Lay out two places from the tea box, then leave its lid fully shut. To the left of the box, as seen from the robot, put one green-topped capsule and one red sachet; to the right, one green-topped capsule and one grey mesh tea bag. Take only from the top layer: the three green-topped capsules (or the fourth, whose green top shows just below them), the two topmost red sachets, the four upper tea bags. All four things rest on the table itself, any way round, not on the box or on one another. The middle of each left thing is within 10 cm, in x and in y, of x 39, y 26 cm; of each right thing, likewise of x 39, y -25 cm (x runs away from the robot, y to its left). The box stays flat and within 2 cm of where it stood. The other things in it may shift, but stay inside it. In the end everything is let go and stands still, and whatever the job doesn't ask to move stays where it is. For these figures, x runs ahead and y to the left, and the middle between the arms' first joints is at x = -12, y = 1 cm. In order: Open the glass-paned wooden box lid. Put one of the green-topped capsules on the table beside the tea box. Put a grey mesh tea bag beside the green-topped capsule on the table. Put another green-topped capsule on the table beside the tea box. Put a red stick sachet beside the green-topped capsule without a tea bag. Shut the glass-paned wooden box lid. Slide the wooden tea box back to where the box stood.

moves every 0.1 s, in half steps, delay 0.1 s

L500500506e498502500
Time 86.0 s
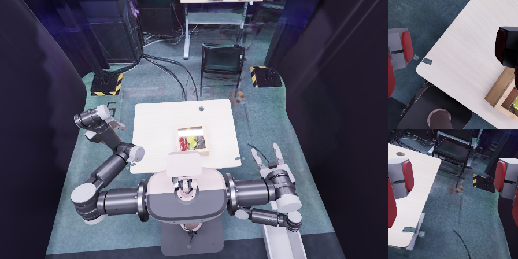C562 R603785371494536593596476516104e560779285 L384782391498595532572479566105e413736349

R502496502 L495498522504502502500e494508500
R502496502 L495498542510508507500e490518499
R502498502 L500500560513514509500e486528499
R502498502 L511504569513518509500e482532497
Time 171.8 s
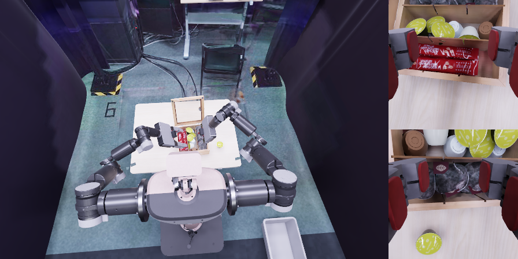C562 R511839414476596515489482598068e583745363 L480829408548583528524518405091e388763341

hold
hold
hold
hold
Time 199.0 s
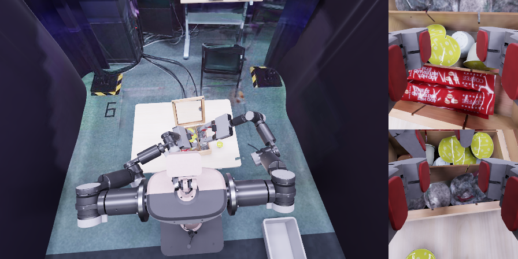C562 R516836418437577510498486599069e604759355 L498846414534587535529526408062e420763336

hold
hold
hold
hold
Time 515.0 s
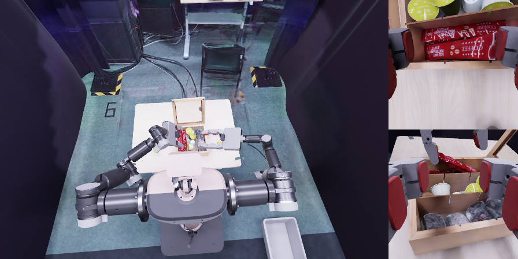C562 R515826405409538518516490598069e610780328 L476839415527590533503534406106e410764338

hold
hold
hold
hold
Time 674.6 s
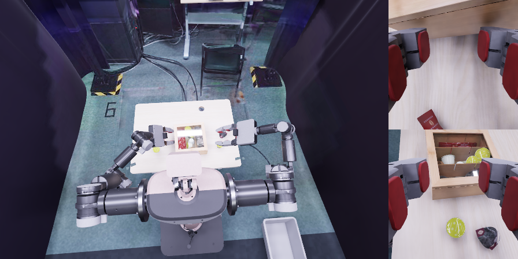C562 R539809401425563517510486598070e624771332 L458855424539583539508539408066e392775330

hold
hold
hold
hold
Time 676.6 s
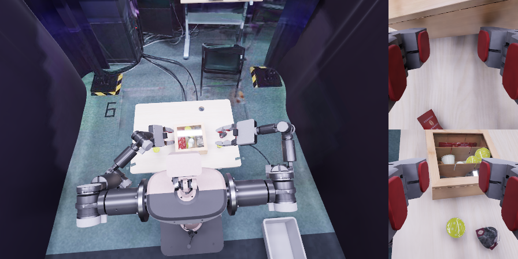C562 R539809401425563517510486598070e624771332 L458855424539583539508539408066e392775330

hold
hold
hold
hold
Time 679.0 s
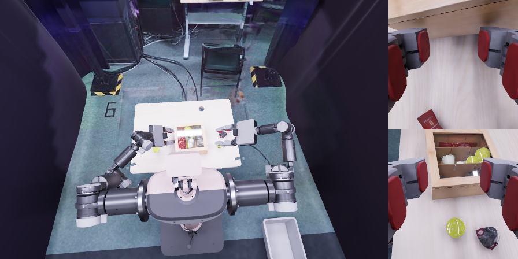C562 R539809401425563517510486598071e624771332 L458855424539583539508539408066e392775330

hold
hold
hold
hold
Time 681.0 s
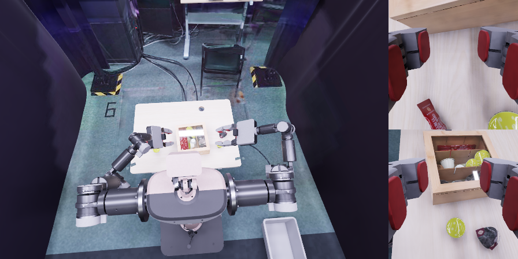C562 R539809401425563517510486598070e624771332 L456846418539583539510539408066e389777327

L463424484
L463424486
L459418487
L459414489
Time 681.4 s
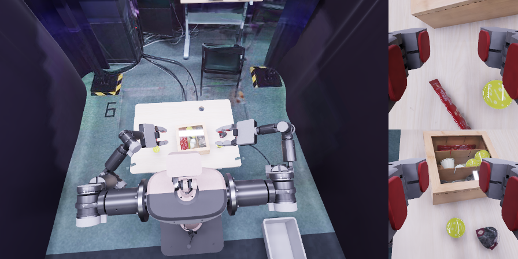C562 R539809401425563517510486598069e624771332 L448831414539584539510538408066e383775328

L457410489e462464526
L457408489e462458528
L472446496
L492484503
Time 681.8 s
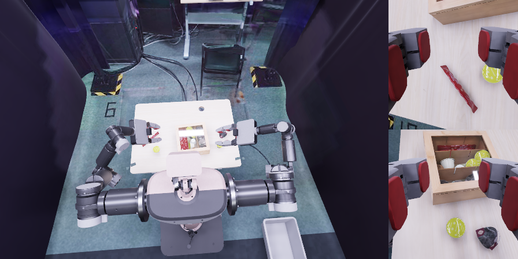C562 R539809401425563517510486598071e624771332 L438812412539583540510539409066e377769333

hold
hold
hold
hold
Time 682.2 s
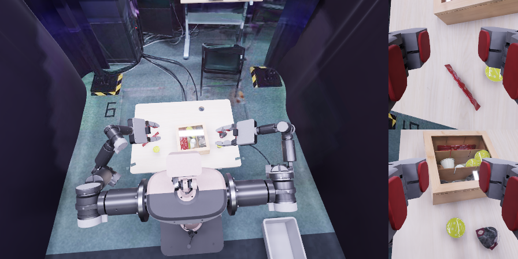C562 R539809401425563517510486598071e624771332 L438812412539583540510539409066e377768334

hold
hold
hold
hold
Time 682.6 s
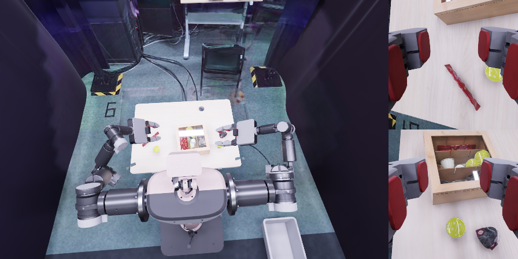C562 R539809401425563517510486598071e624771332 L438812412539583540510539409066e377768334

hold
hold
hold
hold
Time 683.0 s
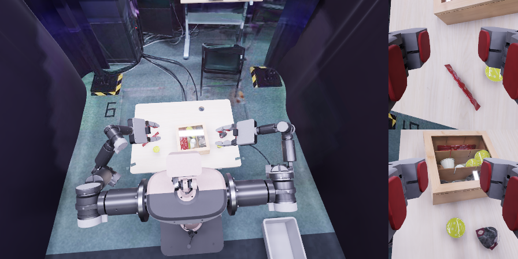C562 R539809401425563517510486598069e624771332 L438812412539583540510539409066e377768334

hold
hold
hold
hold
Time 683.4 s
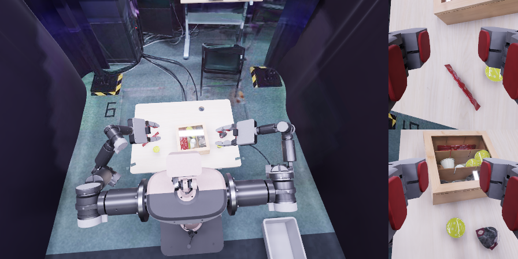C562 R539809401425563517510486598068e624771332 L438812412539583540510539409066e377768334

hold
hold
hold
hold
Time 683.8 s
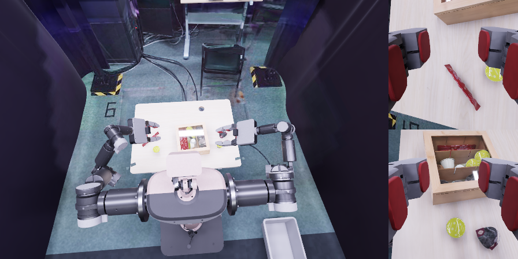C562 R539809401425563517510486598072e624771332 L438812412539583540510539409066e377768334

hold
hold
hold
hold
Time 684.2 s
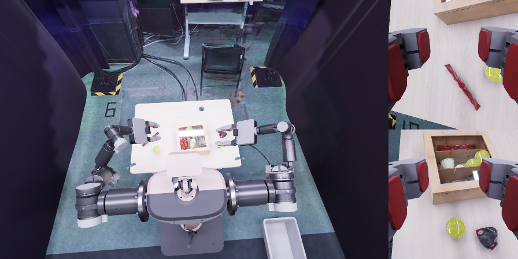C562 R539809401425563517510486598071e624771332 L438812412539583540510539409066e377768334

hold
hold
hold
hold
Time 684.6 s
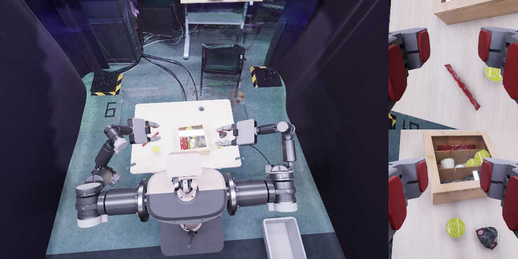C562 R539809401425563517510486598071e624771332 L438812412539583540510539409066e377768334

hold
hold
hold
hold
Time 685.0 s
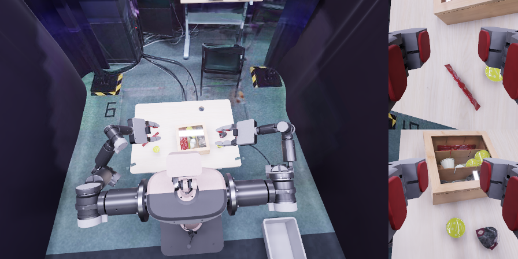C562 R539809401425563517510486598070e624771332 L438812412539583540510539409066e377768334

hold
hold
hold
hold
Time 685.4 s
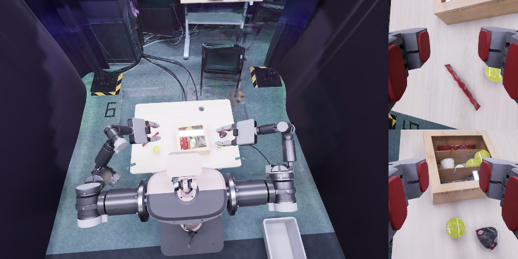C562 R539809401425563517510486598069e624771332 L438812412539583540510539409066e377768334

hold
hold
hold
hold
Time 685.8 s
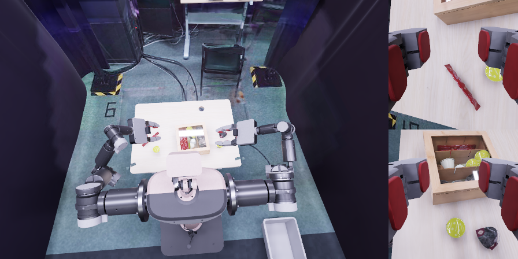C562 R539809401425563517510486598070e624771332 L438812412539583540510539409066e377768334

hold
hold
hold
hold
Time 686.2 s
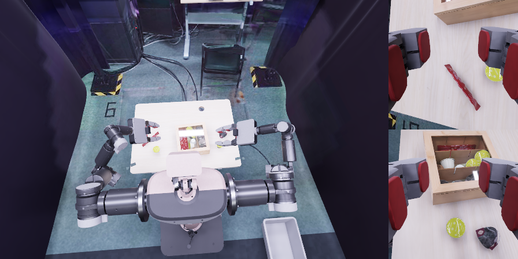C562 R539809401425563517510486598070e624771332 L438812412539583540510539409066e377768334

hold
hold
hold
hold
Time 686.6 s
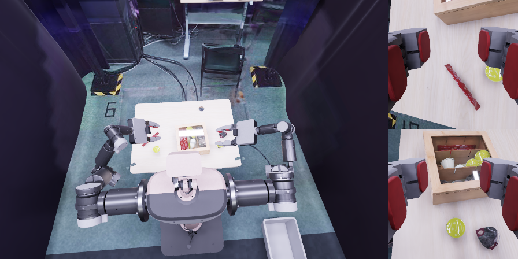C562 R539809401425563517510486598072e624771332 L438812412539583540510539409066e377768334

hold
hold
hold
hold
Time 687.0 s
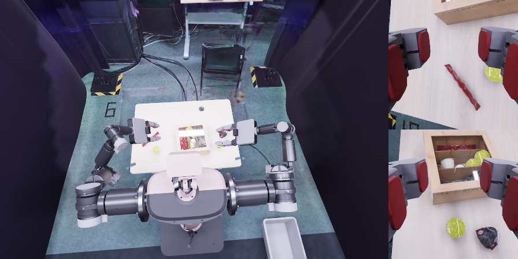C562 R539809401425563517510486598070e624771332 L438812412539583540510539409066e377768334

hold
hold
hold
hold
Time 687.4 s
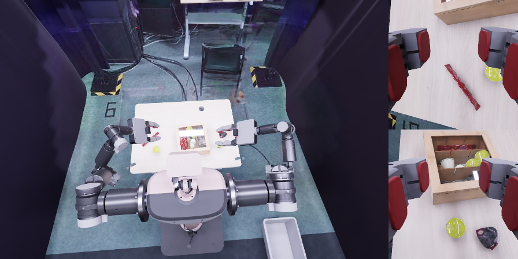C562 R539809401425563517510486598069e624771332 L438812412539583540510539409066e377768334

hold
hold
hold
hold
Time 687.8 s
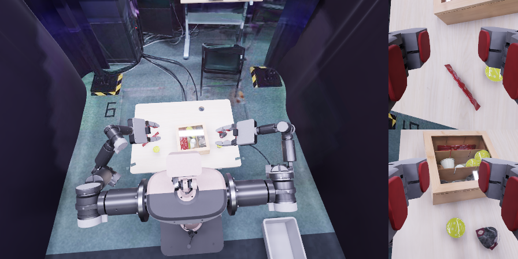C562 R539809401425563517510486598070e624771332 L438812412539583540510539409066e377768334

hold
hold
hold
hold
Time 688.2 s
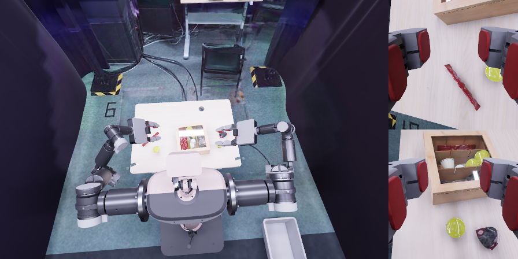C562 R539809401425563517510486598072e624771332 L438812412539583540510539409066e377768334

hold
hold
hold
hold
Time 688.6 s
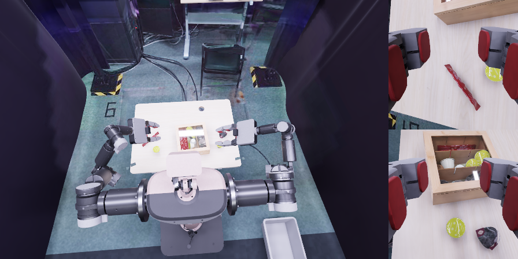C562 R539809401425563517510486598069e624771332 L438812412539583540510539409066e377768334

hold
hold
hold
hold
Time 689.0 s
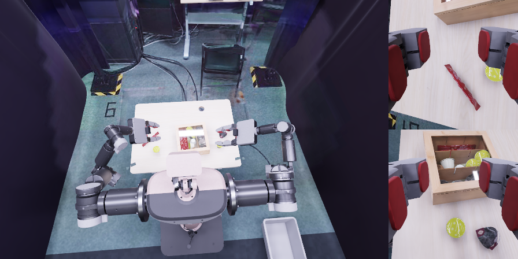C562 R539809401425563517510486598069e624771332 L438812412539583540510539409066e377768334

hold
hold
hold
hold
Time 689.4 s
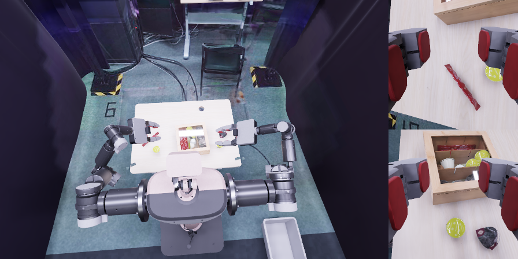C562 R539809401425563517510486598070e624771332 L438812412539583540510539409066e377768334

hold
hold
hold
hold
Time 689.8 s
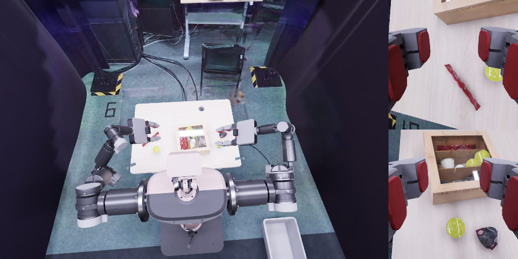C562 R539809401425563517510486598071e624771332 L438812412539583540510539409066e377768334

hold
hold
hold
hold
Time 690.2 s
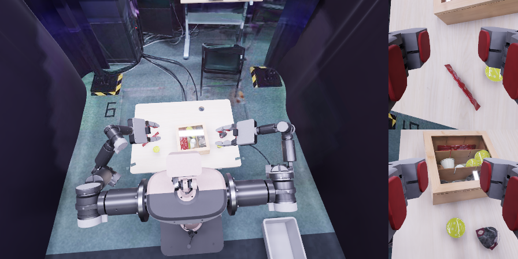C562 R539809401425563517510486598071e624771332 L438812412539583540510539409066e377768334

hold
hold
hold
hold
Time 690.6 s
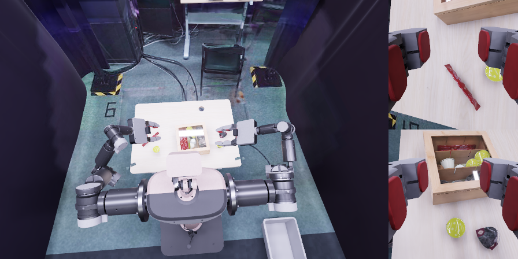C562 R539809401425563517510486598070e624771332 L438812412539583540510539409066e377768334

hold
hold
hold
hold
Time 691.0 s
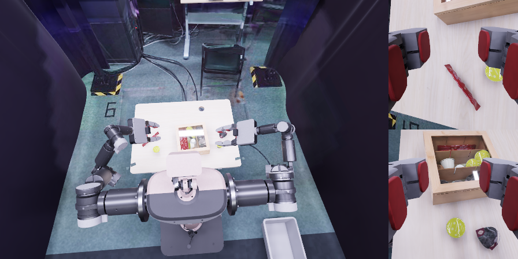C562 R539809401425563517510486598069e624771332 L438812412539583540510539409066e377768334

hold
hold
hold
hold
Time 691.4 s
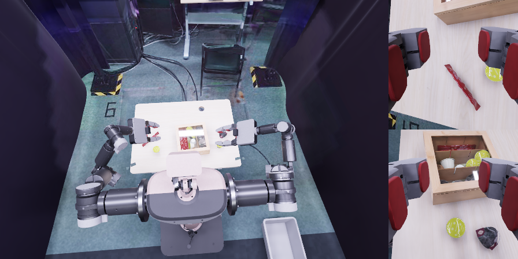C562 R539809401425563517510486598069e624771332 L438812412539583540510539409066e377768334

hold
hold
hold
hold
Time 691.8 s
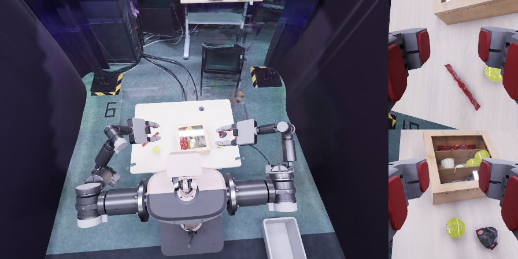C562 R539809401425563517510486598070e624771332 L438812412539583540510539409066e377768334

hold
hold
hold
hold
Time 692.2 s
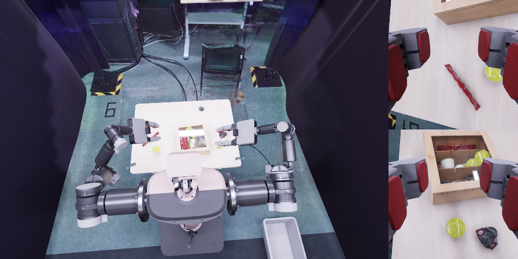C562 R539809401425563517510486598072e624771332 L438812412539583540510539409066e377768334

hold
hold
hold
hold
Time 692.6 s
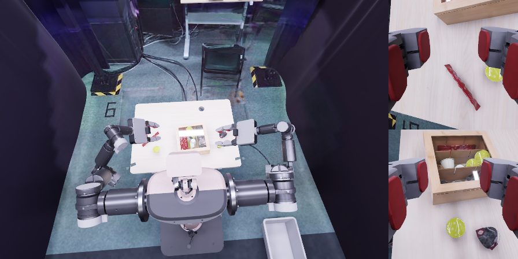C562 R539809401425563517510486598070e624771332 L438812412539583540510539409066e377768334

hold
hold
hold
hold
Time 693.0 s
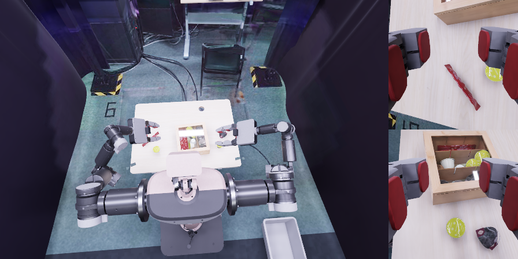C562 R539809401425563517510486598069e624771332 L438812412539583540510539409066e377768334

hold
hold
hold
hold
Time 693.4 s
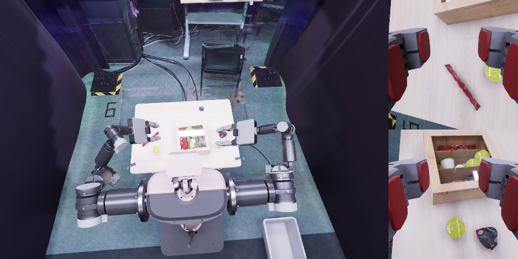C562 R539809401425563517510486598070e624771332 L438812412539583540510539409066e377768334

hold
hold
hold
hold
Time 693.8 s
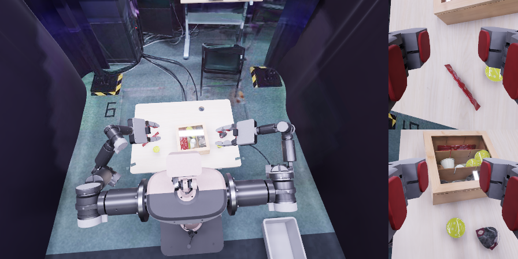C562 R539809401425563517510486598071e624771332 L438812412539583540510539409066e377768334

hold
hold
hold
hold
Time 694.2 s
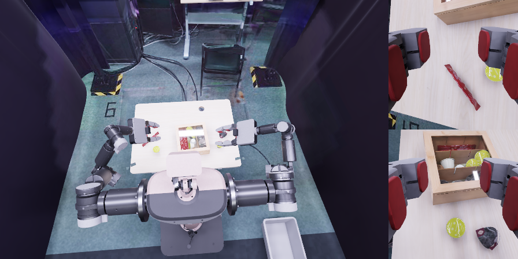C562 R539809401425563517510486598071e624771332 L438812412539583540510539409066e377768334

hold
hold
hold
hold
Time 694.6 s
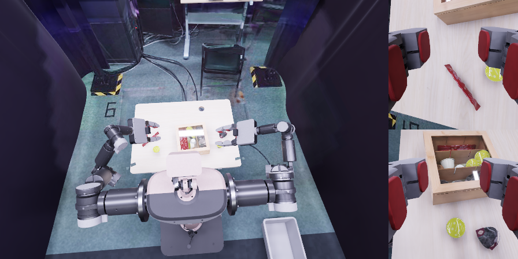C562 R539809401425563517510486598070e624771332 L438812412539583540510539409066e377768334

hold
hold
hold
hold
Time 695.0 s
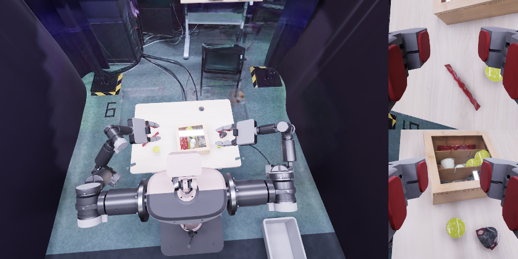C562 R539809401425563517510486598072e624771332 L438812412539583540510539409066e377768334

done
